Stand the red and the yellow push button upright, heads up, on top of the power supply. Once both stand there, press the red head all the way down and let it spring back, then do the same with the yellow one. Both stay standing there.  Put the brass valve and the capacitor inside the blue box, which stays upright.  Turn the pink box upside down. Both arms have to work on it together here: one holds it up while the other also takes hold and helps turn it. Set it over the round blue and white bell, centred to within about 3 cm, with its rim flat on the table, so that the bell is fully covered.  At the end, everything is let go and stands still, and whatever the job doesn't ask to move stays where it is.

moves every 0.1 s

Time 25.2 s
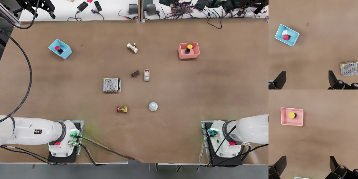C571 R634633391501599489599501513085e635571280 L378629389497600500599503489084e373568270

L497505501500500500469
L495510503500501500469
L486525507500501500471
L479538512500503500488
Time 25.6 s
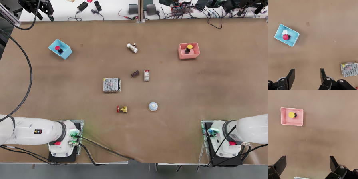C571 R634633391501599489599501513085e635571280 L377632390497600500599503489053e373568272

L469555517500504499500
L462566520500505499500
L459573521500505499500
L459575521500506498500
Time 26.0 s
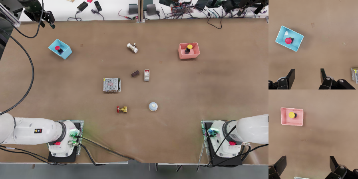C571 R634633391501599489599501513085e635571280 L365651396497600500599503485054e371570278

L461574521500506498500
L463572521501506498500
L464571522501505497500
L464571523501505497500
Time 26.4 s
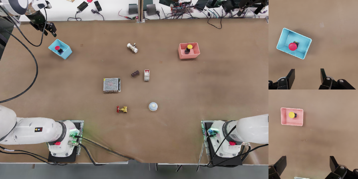C571 R634633391501599489599501513085e635571280 L353674402497600499598503480054e369575288

L464571523501505497500
L463571524501505497500
L466566524501505497500
L468560525501505497500
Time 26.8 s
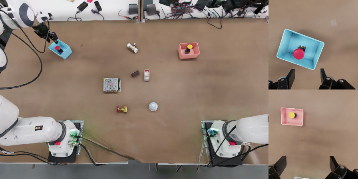C571 R634633391501599489599501513085e635571280 L341697406498600499597502476054e365582300

L474548525501504498500
L478538524501504498500
L486525520501503498500
L491515517501502498500
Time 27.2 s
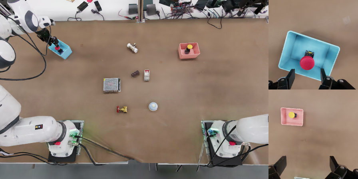C571 R634633391501599489599501513085e635571280 L334710410498600498596501473054e362589308

L496506513502502498500
L499500510502501498500
L500498508502501498500
L500497507502501498500
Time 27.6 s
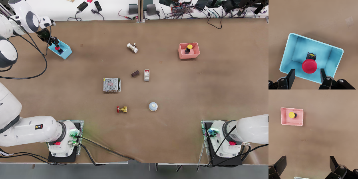C571 R634633391501599489599501513085e635571280 L333711412498600498596501473054e361591310

L501498506502501498500
L501498506502501497500
L500499505
L500499503
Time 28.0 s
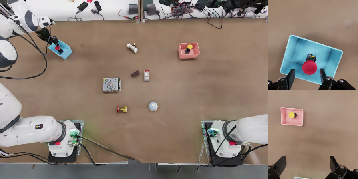C571 R634633391501599489599501513085e635571280 L333710413500600500596500472054e361591310

L500501502
L502501501
L502501501
hold
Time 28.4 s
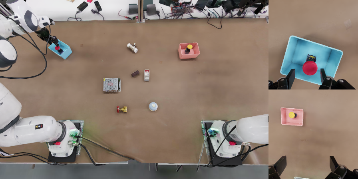C571 R634633391501599489599501513085e635571280 L333711413501600500596500472054e361591310

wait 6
L501504499
L502507498
L503515497
L503521496
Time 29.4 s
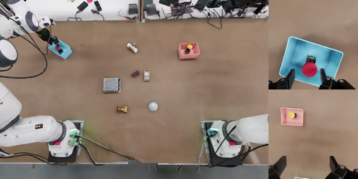C571 R634633391501599489599501513085e635571280 L334713414501600500596499472054e361592311

L502525495
L501526495
L501521495
L501516495
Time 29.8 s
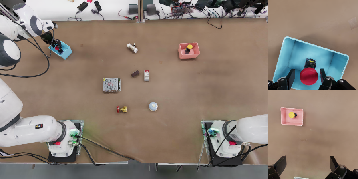C571 R634633391501599489599501513085e635571280 L334720414501600500596499472054e360595313

L501508495
L501503495
L501500495
L501499495
L501499495
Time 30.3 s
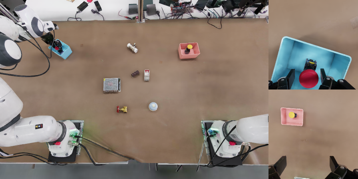C571 R634633391501599489599501513085e635571280 L334722414501600500596500472054e360596314

L502499495
L502498496
L501497496
L501496497
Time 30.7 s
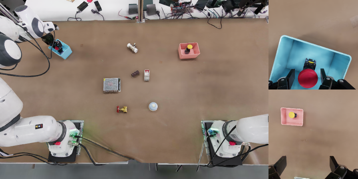C571 R634633391501599489599501513085e635571280 L334722413501600500596499472054e360596314

L501496498
L500497499
hold
hold
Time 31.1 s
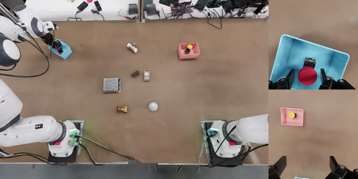C571 R634633391501599489599501513085e635571280 L334721412501600500596499472054e360595313

hold
hold
L500501500499500501460
L500501500499500501460
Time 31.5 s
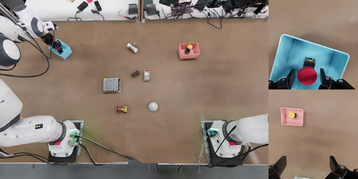C571 R634633391501599489599501513085e635571280 L334721412501600500596499472045e360595313

L500501500499500501460
L500501500499500501462
L500501500499500501462
L500501500499500501462
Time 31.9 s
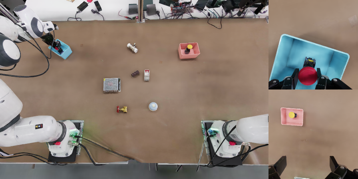C571 R634633391501599489599501513085e635571280 L334721412501600500596499472038e360595313

hold
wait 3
L499495500
L498490500
L497473500
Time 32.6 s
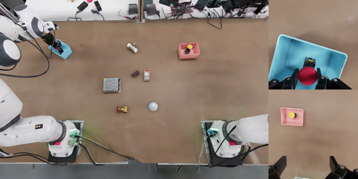C571 R634633391501599489599501513085e635571280 L335721412501600499596499472038e361594312

L496456501
L498439500
L501429497
L511435489501500502490
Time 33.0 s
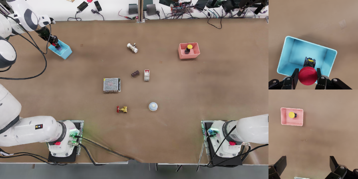C571 R634633391501599489599501513085e635571280 L337706412502600499596498471038e362589308

L519445481501501502490
L536465468500503502490
L549479456500504502490
L560490447500505502490
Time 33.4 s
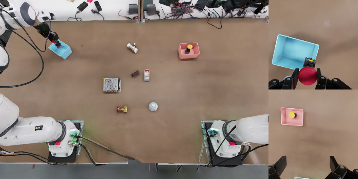C571 R634633391501599489599501513085e635571280 L348695406502600498595498468038e366581299

L565494444501506502490
L566497444502506502490
L565498444503506502490
L563499445504506502490
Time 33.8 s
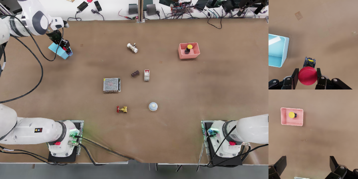C571 R634633391501599489599501513085e635571280 L371696390502600496592497461038e372574287

L562500446504506502490
L562500447504506502490
L561500448504506502490
L562500450504505502490
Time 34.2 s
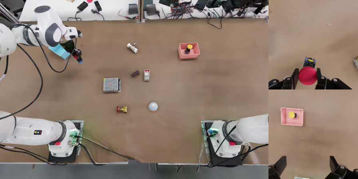C571 R634633391501599489599501513085e635571280 L392698374501600495589497455038e376570277

L562500451505505502490
L562500452505505501490
L562500453505506501490
L562500453505506500490
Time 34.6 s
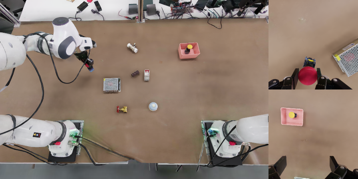C571 R634633391501599489599501513085e635571280 L413700359499600496586499448038e379568269

L563500454504505499490
L559500458504504499490
L556501462504503498490
L546503471504502497490
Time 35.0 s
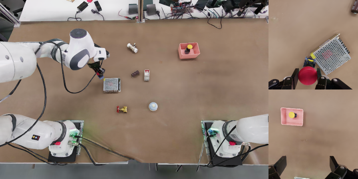C571 R634633391501599489599501513085e635571280 L431702345497600497582501443038e382567265

L538505477503502497490
L526505485503500497490
L519504492502499497490
L512503498502499497490
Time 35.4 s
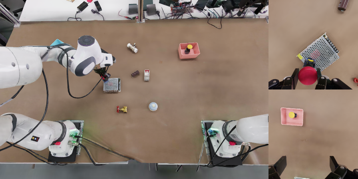C571 R634633391501599489599501513085e635571280 L438704339497600498580501440038e383567264

L508501501502498497490
L507501503502498497490
L507501503502498497490
L507500503502498497490
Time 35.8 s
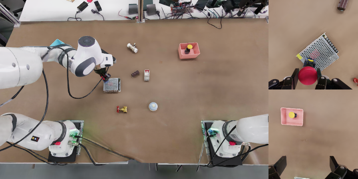C571 R634633391501599489599501513085e635571280 L439704339497600498580501440038e383567264

L507500503502498497490
L506500502501498497490
L504500500
hold
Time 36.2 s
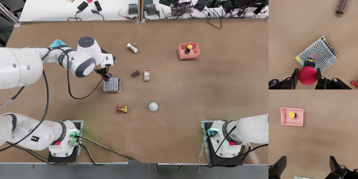C571 R634633391501599489599501513085e635571280 L440704340500600500581500442038e383567264

hold
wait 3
L499502501
L498505501
L498509501
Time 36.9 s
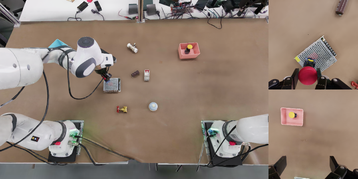C571 R634633391501599489599501513085e635571280 L440705339500600500581500442038e383567264

L498512501
L498514502
L498514502
L497513502
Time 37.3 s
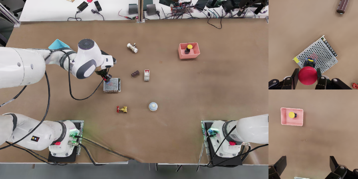C571 R634633391501599489599501513085e635571280 L440708339501600499582499442038e384568266

L497511503
L497508503
L497505503
L497502503
